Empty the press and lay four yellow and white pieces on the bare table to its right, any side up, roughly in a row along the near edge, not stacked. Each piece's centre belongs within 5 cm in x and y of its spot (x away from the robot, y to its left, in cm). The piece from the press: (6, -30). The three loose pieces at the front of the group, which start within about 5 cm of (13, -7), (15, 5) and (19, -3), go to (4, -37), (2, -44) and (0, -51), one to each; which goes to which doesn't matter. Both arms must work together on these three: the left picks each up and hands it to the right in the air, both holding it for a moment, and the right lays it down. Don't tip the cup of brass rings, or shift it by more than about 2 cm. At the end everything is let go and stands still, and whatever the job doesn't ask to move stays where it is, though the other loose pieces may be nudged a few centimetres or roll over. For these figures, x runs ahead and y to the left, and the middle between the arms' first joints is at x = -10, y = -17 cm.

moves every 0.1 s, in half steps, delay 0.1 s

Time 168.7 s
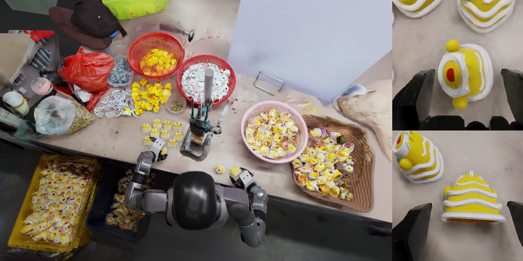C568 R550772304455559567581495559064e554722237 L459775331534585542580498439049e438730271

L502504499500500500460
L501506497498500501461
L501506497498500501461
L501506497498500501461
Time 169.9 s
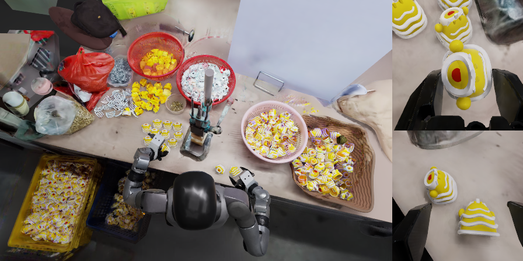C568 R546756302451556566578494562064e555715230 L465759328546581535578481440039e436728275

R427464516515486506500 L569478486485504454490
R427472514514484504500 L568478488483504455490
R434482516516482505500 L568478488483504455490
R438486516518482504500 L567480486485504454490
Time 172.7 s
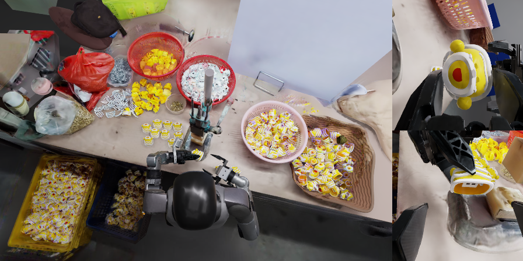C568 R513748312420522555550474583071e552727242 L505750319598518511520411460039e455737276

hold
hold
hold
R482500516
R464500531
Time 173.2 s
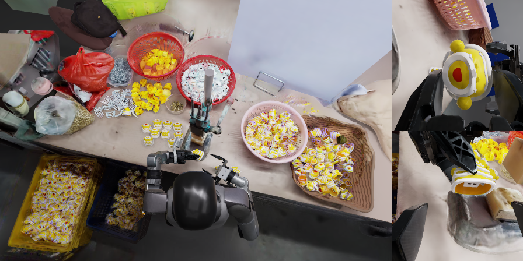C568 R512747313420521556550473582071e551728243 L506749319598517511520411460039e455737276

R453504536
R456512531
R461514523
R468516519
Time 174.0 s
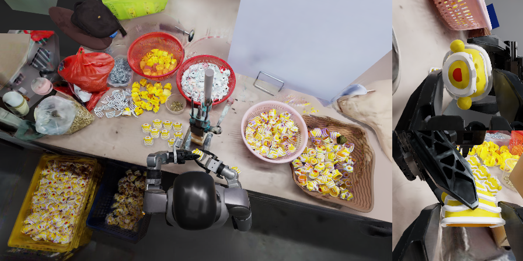C568 R503749320420521556550473582048e547732250 L506749319598517511520411459039e455737276

R497502499498500501460
R497502499498500501460
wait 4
L500498500500500500520
L500498500500500500520
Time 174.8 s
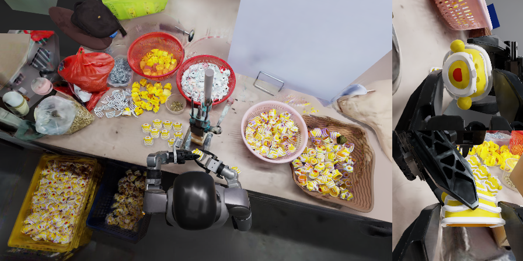C568 R502749320420521556550474582048e547732250 L505750319598517511520411460040e455737276

L499498498500500500518
R503498501
hold
hold
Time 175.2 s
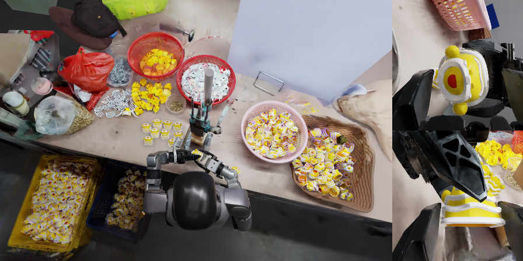C568 R502749320419522555550474583048e547732250 L506749319598517511520411459058e455737276

hold
L470498497501502502510
L440492497503502503510
L449492498503502503506
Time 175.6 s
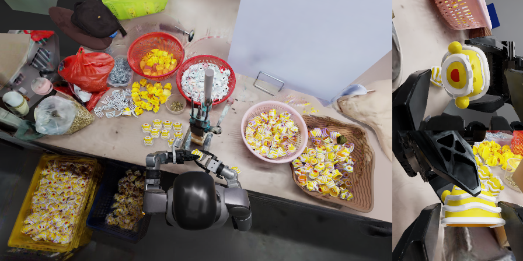C568 R502749320419522555550474583048e547732250 L503749319598518510521411459064e453737276

R522496489 L449492506509506510506
R541492476 L439496512519512519506
R561490469497506499490 L432502518523514526500e435458521
R570490471495510497490 L447506519523514526500
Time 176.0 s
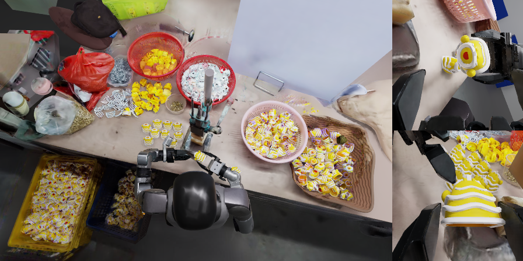C568 R507749317420523556551475583048e549731247 L492748320596526507526416451072e444733277

R559492481497510497490 L469502514516510518500
R562496484495510497490 L471504516516508518500
R568502484492514496490 L467508521520508523500
R564504483492514496490 L469508521518508522500
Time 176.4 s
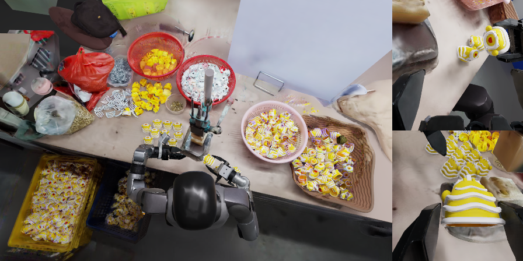C568 R519749313425527561557478579048e552726241 L486749322593538503532427439073e438727281

R566504484492514496490 L469508521518508522500
R574506482491516497490 L465508522520510523500
R568508484491514497490 L467506521520508521500
R570506483490516495490 L466506524520508523500
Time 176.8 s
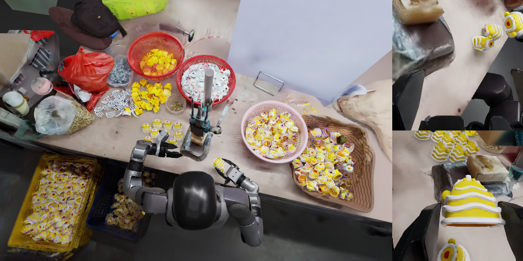C568 R530750309432532566563481575048e555722237 L482750325588548501535438430073e435724283

R576508481490516495490 L464506525521508525500
R570508481490514495490 L464506525520506523500
R572506483490516495490 L465506522520508523496
R577508479489518493490 L462504525521508525500
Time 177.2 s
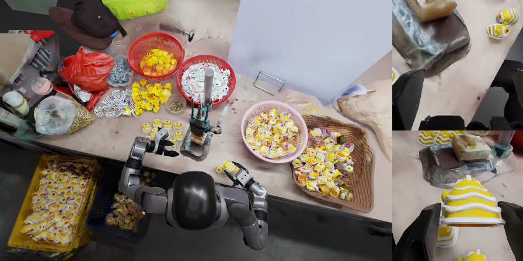C568 R540752307437536569569483571048e556719235 L478751327583556501536448423072e434721284

R572508481490516495490 L464502525520506523500
R574510482490516495490 L464504525520508523500
R580512480487518494490 L463504527523510524500
R572512481489516493490 L463502527520508523500
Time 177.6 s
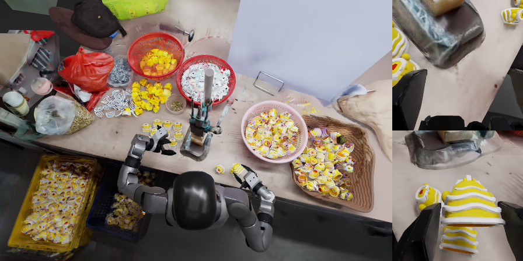C568 R551753304445542572574486565048e558716234 L474752329576565502536461415069e432719285

R570524481487520494490 L460504526523508524500
R570538483485522492490 L459504528523508526500
R560534484487520492490 L463500527520506523500
R545540489489518491490 L464502526520506521500
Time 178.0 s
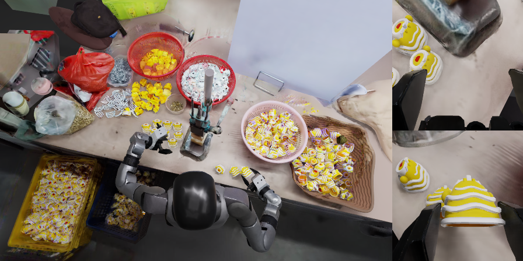C568 R561758301453548574581489558048e559716234 L470753332567574505534475409069e431717286

R535544493489516491490 L466504526520504521500
R532548494489516493490 L464504526520504521500e490482501
R525540492490512495490 L470500525518504517500e491482503
R518532492490510495490 L475506521515502514495
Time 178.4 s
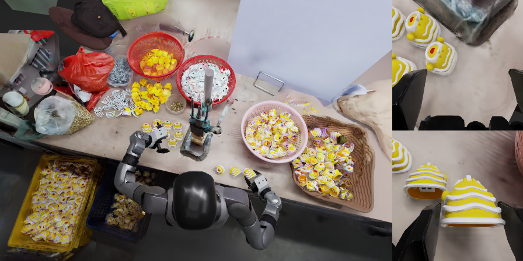C568 R565765301462553575585489551048e558718235 L466755334560580508531486406069e431716287

R515526493492508494490 L485510520511502509495
R513522494492506496490 L482512521511500509500
R511520496494506496490 L483512520509500510500
R511516496495504497490 L483508520509500510500
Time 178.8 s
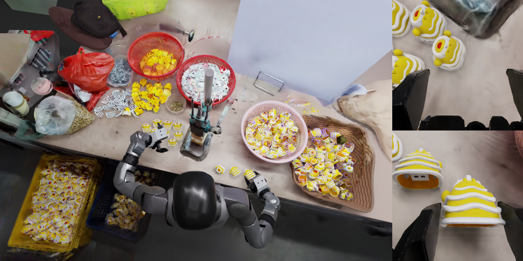C568 R567769300466556575587490548048e558719236 L465758336556582510528492404065e430715287

R511516494495504497490 L485510518509500510500
R513516494495504497490 L483508518511498509500
R511514494496504495490 L485506518511498507500
R509510497497504497490 L486502515506498506500
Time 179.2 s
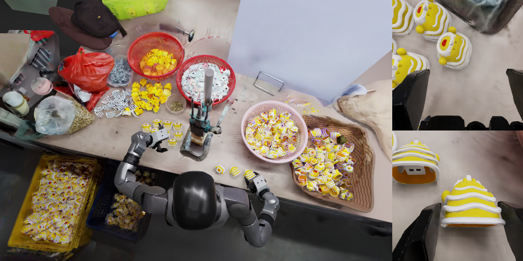C568 R567771300467558575588490546048e557720237 L464760336554583511527496404065e431716287

R508506497 L487498513506498504500
R509504497 L487496513504498505500
R509502495 L487494513505496503500
R509502495 L487494513505496503500
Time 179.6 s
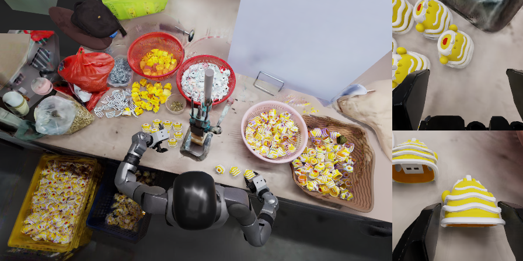C568 R567772300468558575588490546048e557721237 L464761337553584512527497404065e431716287

R509502495 L489494510
R507502496 L492496507
R505502496 L493498504
R505502496 L496498501
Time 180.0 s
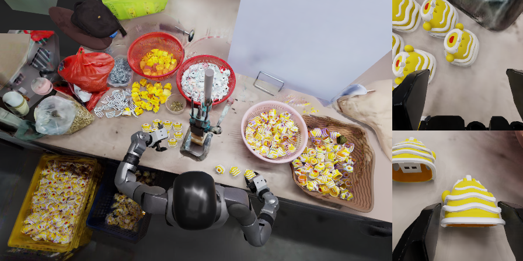C568 R568772300469558575589490545048e557721237 L463760338552584514528498404065e431716287

R503502495
R501502496
hold
hold
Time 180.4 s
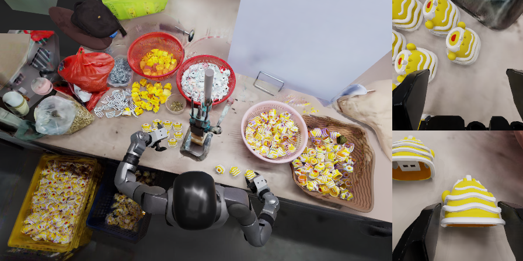C568 R568772300469558575589489545048e557720237 L463760338552584514528499404065e431716287

hold
R499502498500500500518 L515526506
R499502498500500500518 L529552511
R500500500500500500516 L530556509
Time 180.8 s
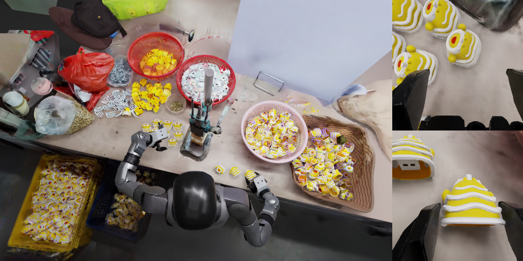C568 R569773299470560574589490545063e557720237 L465763339553584515529499404065e433717288

R496494508 L528554508
R496494508 L528554510
R497496505 L532552508
R497496505 L525546506
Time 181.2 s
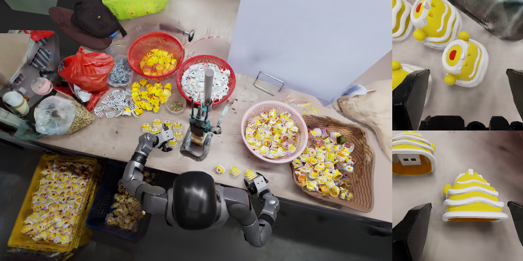C568 R568773299469560574589490545065e557720237 L470771340553584515529499404065e437721290

R499498504 L514526504499502503460
R499498504 L509512501499502503460
L504504499501502502460
L506502498500504500460
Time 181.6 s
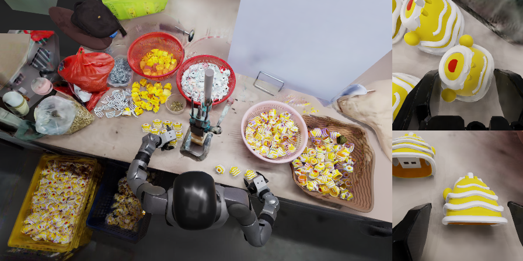C568 R568772300469559575589489545065e557720237 L471775341552584515530499404043e440722292

L506502498500504500460
L506502498500504500460
R503480495 L503478497
R503462491 L499452496
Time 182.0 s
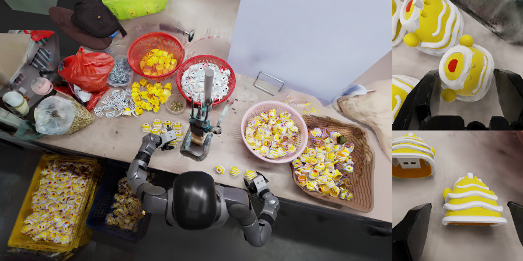C568 R568772300469559575589490545065e557720237 L471775341551584515529499404043e440722292

R502438487 L505420490494496494490
R499426490502496499500 L514404485488492483490
R478422497506492500500 L529418480481488475490
R459426503509488501500 L539438477477484468490
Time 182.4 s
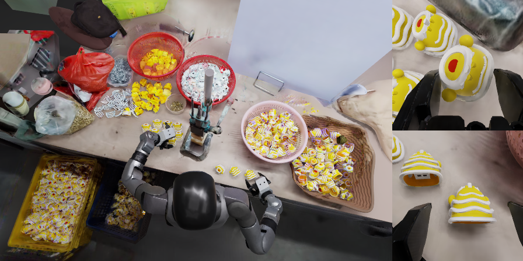C568 R568763297469559575589490545065e557714231 L472764339554583512531494405043e436719291

R441438511511484503500 L544460475474482466490
R431448514512484504500 L546470474474484464490
R453470511507490502500 L532482483482490477490
R449478511508488504500 L530486484482488477490
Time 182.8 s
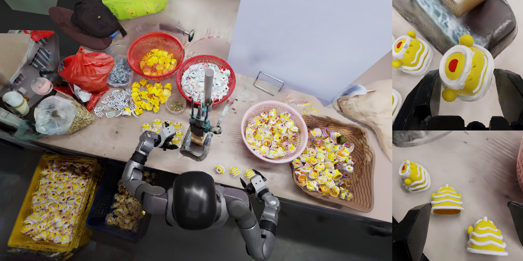C568 R558752299461553575585489552065e556710227 L478758335566574507537475411043e436720290

R439480514509484503500 L535486480479486473490
R450486508507486502500 L530488484484490478490
R446490509509482501500 L530484484484490476490
R439492514511480503500 L535484480481488473490
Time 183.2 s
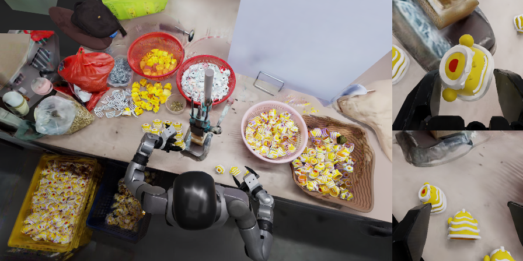C568 R549749301454548575581488558065e555710227 L483756332575566504539461417042e438723289

R428492519516476505500 L544482475474484466490e524532484
R426496518516474505500 L544482475474482466490e528534482
R428500517515474506500 L542482476474482466490
R429504515514472504500 L539482477475482468490
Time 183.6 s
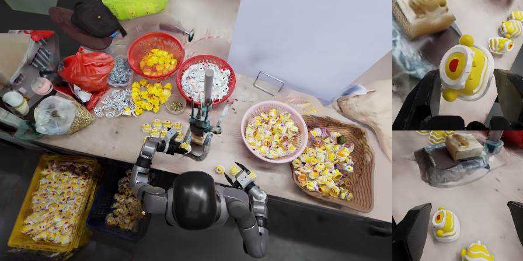C568 R538747305443539572573484566065e554714230 L490754328585552503538442428042e442727287

R429504515514472504506 L542480476474484466490
R428504513515472506506 L542480476474484466490
R432504512513476506505 L541482476475486470490
R440504509512478504500 L537482477479488473490
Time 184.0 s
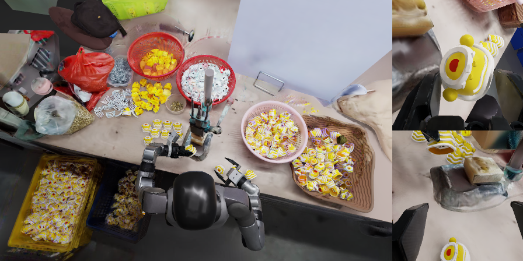C568 R527747309431530566563480575070e554720235 L497752324593537505533425442042e447732283

R449504506509482503500 L530486482482492477490
R466504501504486501500 L519488487491496484490
R471504501504488501500 L517490488491498486490
R473502502504488501500 L516492486492496488490
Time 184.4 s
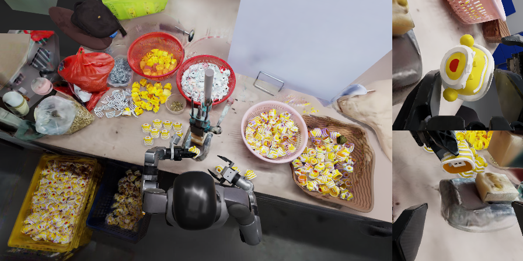C568 R519747311425525561556477579072e553724239 L501751322596527509528417452042e451735279

R473502502504490501500 L520492485491498486490
R475502500503490501500 L517492488494498489490
R477500499504492501500 L515492489494500489490
R479500501504492501500 L515492487494498489490
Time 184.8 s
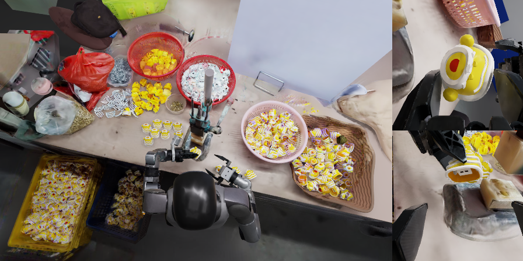C568 R516747312422523558553475581072e553726241 L503750321597522510525413457042e453736278

R479500501504492501500 L516490486494500489490
R479500501504492501500 L517490488494500489490
R483500499503494501500 L513492489496502493490
R487502498 L510494491498502494490
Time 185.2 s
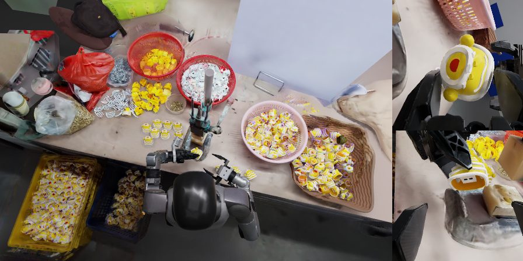C568 R514748312421522557551474582072e553726242 L505750320597519512522411460042e455737277

R491500497 L508494491
R493500498 L508494493
R493498498 L508494493
R493498498 L508496493
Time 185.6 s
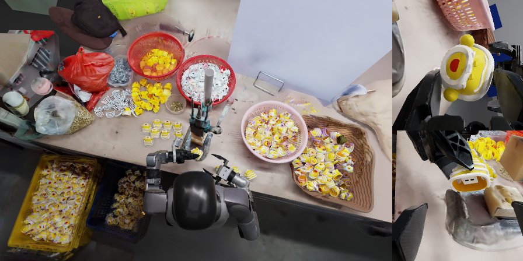C568 R514748312420522557551474582072e553727242 L505750320598519512522411460042e455737276

R493500498 L504496494
R496500499 L503496497
hold
hold
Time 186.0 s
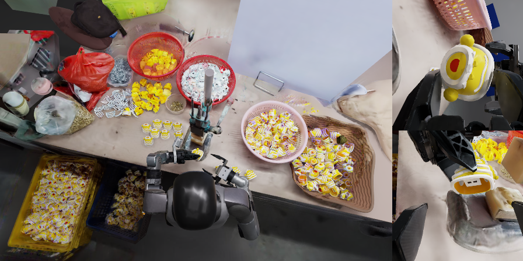C568 R513748312420521556550474582072e552727243 L505749319598517511520411459042e455737276

hold
R482498516
R464496533
R454502540
R454508534
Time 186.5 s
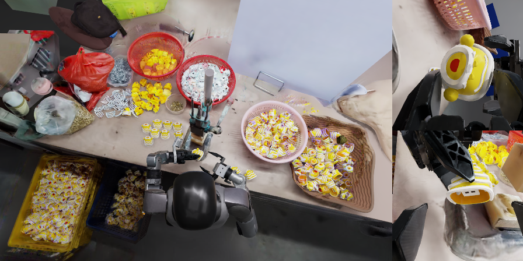C568 R509747316419520556550473582072e551729245 L505749319598517511520411459042e455737276

R462512525
R467514521
R481510513497500499460
R491506505497500499460
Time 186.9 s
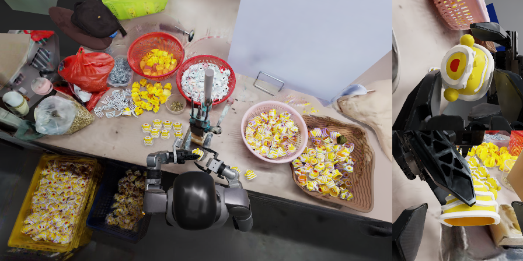C568 R502748321419521555550474583059e548732250 L505749319598517511520411459042e455737276

R498504501500500500460
R498502501500500500460
R498502501500500500460
R500500500500500500460
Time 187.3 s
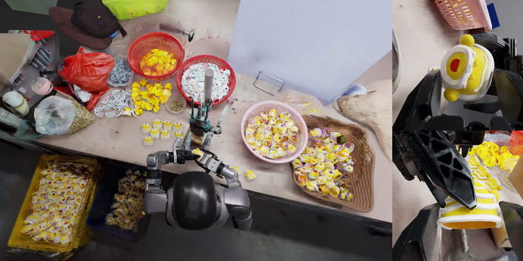C568 R502749321420521556550474582050e548733251 L505749319598518511520411460042e455737276

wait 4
L500500500500500500520
L500500500500500500520
L500500500500500500518
hold
